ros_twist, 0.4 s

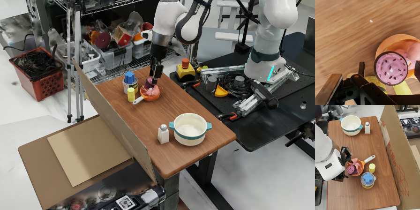R 512 -137 68, 24 5 -97, 33 93 13, 70. Camera 1020 811 854, -37 -66 -66, -88 48 1

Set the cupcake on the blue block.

twist: {linear: {x: 0.002, y: 0.001, z: -0.014}, angular: {x: 0.00, y: 0.00, z: 0.00}}
gripper: {position: 0.070}
